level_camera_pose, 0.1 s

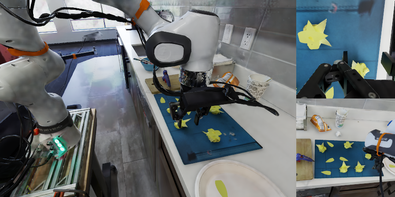R 130 367 385, 2 100 0, -99 2 -15, 60. Camera 451, -2 55 83, 100 4 0
R532592346502600500401502485060

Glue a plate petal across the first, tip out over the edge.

R538593335500600501401500487060
